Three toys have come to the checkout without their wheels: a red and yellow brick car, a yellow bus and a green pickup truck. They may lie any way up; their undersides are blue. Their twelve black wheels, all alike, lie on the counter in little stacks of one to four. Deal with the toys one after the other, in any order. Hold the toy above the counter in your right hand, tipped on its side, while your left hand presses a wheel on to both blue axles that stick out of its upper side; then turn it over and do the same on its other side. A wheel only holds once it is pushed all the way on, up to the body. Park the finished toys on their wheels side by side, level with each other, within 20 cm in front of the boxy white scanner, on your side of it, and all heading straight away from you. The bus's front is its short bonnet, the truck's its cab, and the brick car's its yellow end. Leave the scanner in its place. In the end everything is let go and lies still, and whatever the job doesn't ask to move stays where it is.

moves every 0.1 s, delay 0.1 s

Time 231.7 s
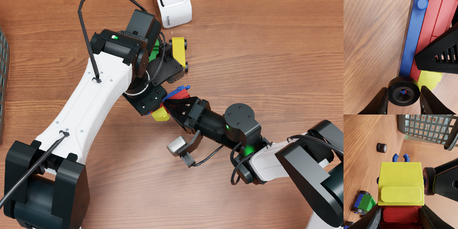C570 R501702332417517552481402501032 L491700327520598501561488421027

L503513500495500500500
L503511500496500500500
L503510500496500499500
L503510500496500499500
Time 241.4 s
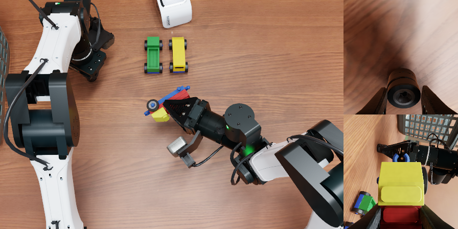C570 R501703331416517552481402501032 L449728357499600497584499446028

L500499499500500500494
L500499499500500500495
L500499499500500500495
L500492505503500500507
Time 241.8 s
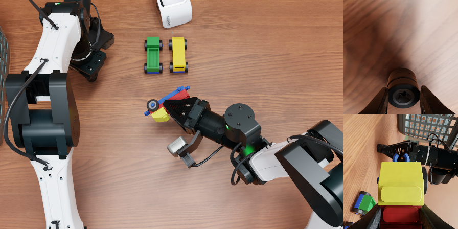C570 R501703331416517552481402501032 L449728357499600497584499446027

L500485511505500500500
L508473501503499499500
L517460492501498498500
L533449488503496497500
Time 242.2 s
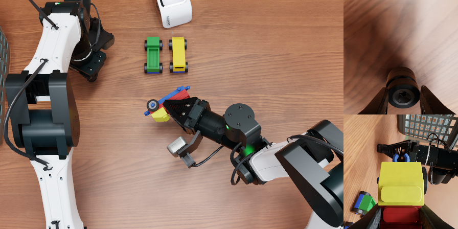C570 R501703331416517552481402501032 L449727354499600493585497447027

L547442490508494495500
L559443487509493493500
L562448480506491491500
L560453478503490490500
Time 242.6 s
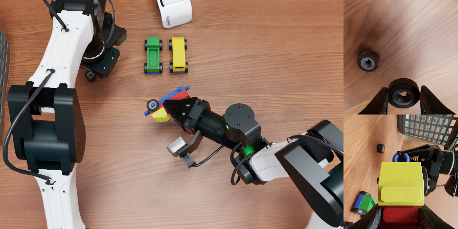C570 R501703331416517552481402501032 L463712350502600500587498450027

L559455477502490490500
L560455478502490489500
L561453477502490489500
L556457480502490489500
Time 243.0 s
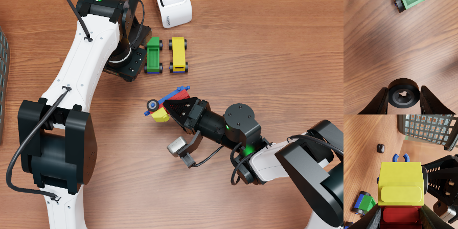C570 R501703331416517552481402501032 L479703343508600499590493456027

L552460485502491490500
L545463488503491490500
L534469493503493492500
L530475493503494492500
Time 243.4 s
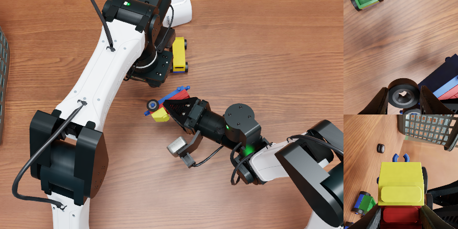C570 R501703331416517552481402501032 L494696337514599498592487464027

L528480494503496493500
L528482492503497493500
L526483493503498493500
L522484493503498494500
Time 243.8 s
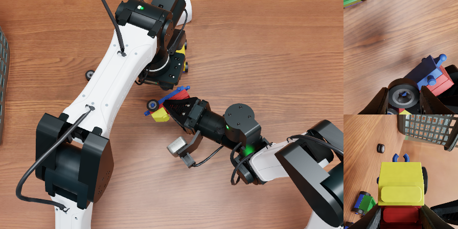C570 R501703331416517552481402501032 L500695335516599499593484467027

L517486494502498495500
L514490495502499496500
L512493496502500496500
L511495496502500496500
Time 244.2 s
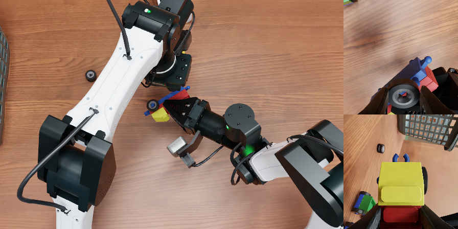C570 R501703331416517552481402501032 L503696334517598499593483469027

L511495496502500496500
L510494496502501496500
L510492496502501496500
R500498501 L509491496502501497500
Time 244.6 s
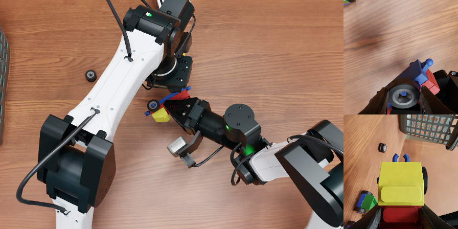C570 R501703331417518552480402502032 L503698334518598500594483469027

R500498501 L509491496501501497500
R500498501 L509491496501501497500
R500498501 L509491496501501497500
R500498501 L509491497501501497500
R500498501 L506492498502501497500
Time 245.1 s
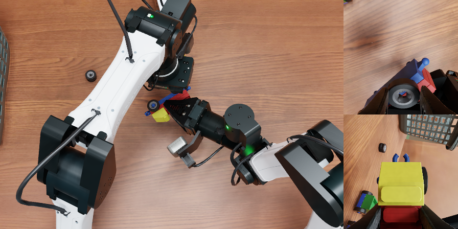C570 R501703331417518552480402502032 L504697333519598500593482469027

L502493500
L500495501
hold
L499502501
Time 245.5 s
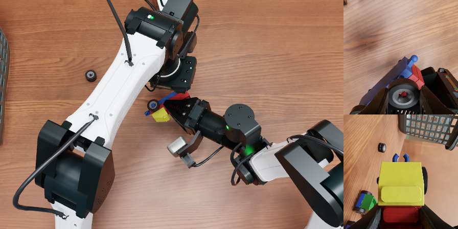C570 R501703331417518552480402502032 L506695333521598501593480468027

L499503501
L499503501
L499502501
L499502501
L499502500
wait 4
L500502500
L500504501
L500507500498500501500
